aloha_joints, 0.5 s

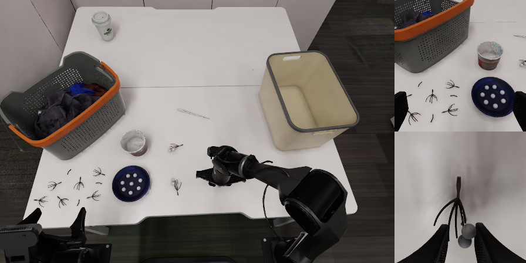R joints 40 106 -54 -3 44 48, 232 -114 50, -1 -2 -100, -12 -99 2, 24. L joints 1 -1 -28 -1 63 3, 104 305 268, 88 0 -47, -1 -100 -2, 100. Camera -2 -2 866, 48 -5 -88, -3 -100 3
[0.021, -0.023, -0.493, -0.026, 1.098, 0.054, 1.00, 0.696, 1.857, -0.946, -0.052, 0.773, 0.840, 0.24]

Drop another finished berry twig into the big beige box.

[0.021, -0.023, -0.493, -0.026, 1.098, 0.054, 1.00, 0.544, 1.632, -1.026, -0.042, 1.003, 0.833, 0.19]
